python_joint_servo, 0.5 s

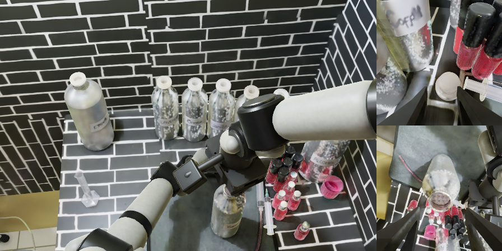R joints -104 26 -112 -102 35 23 -42, 353 -53 231, -2 0 -100, 90 44 -2, 52. L joints -14 -6 -25 -49 -15 -7 -43, 509 -124 27, 25 -84 -47, -96 -28 0, 33. Camera 21 33 904, 56 -1 -83, -2 -100 0
right.servo_j([-1.819, 0.448, -1.952, -1.778, 0.613, 0.397, -0.740])
right.gripper.move(0.052)
left.servo_j([-0.244, -0.099, -0.439, -0.858, -0.270, -0.129, -0.757])
left.gripper.move(0.033)

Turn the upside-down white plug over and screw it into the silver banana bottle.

right.servo_j([-1.865, 0.419, -1.843, -1.615, 0.604, 0.329, -0.938])
left.servo_j([-0.251, -0.208, -0.325, -0.728, -0.403, -0.195, -0.764])
left.gripper.move(0.031)
